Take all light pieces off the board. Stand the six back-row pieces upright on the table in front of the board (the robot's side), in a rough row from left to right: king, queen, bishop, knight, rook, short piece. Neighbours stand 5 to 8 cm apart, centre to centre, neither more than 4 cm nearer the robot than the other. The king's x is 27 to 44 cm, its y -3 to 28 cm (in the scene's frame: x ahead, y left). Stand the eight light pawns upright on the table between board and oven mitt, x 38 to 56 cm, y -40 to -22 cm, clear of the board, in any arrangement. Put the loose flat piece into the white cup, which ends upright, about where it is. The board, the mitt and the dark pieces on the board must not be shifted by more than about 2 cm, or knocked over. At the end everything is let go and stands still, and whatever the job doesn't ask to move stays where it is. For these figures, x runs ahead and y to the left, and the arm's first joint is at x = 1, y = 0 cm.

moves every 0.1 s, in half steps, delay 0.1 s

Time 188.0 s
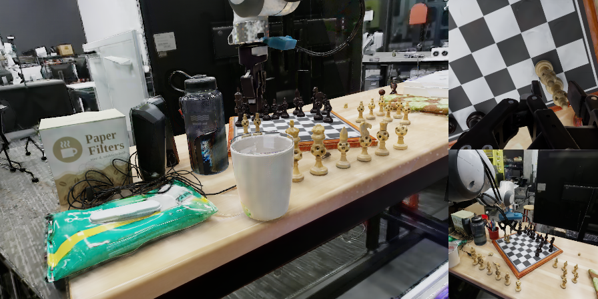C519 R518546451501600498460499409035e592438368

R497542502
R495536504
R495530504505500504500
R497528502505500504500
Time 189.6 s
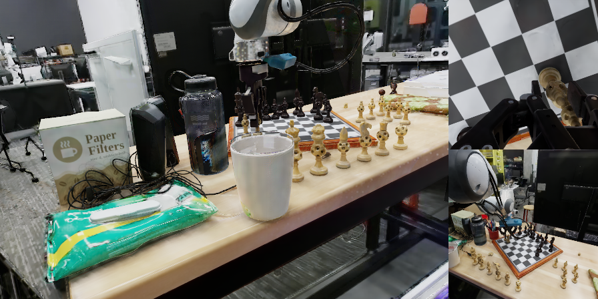C519 R518555452500600500459500409035e590440371

R500496497
R500496497
R502496499
R502496499
R502496499
R502496499
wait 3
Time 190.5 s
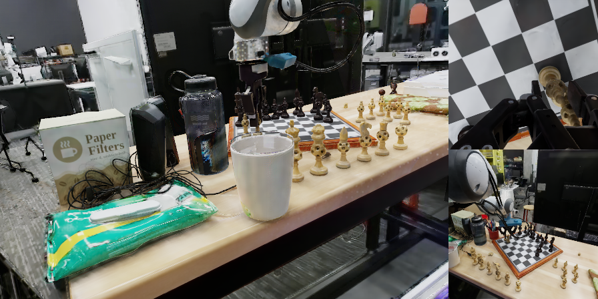C519 R518555452500600500459500409035e590440371

hold
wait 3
R502500499500498500465
R502500499500498500465
R502500499500500500467
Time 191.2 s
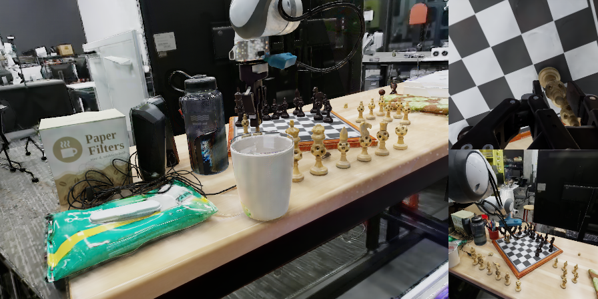C519 R518555452500600500459500409028e590440370

R500500500500500500478
R500500500500500500481
R498500501500500500481
R498500501500500500481
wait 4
R501480502
R504460502
R529438506
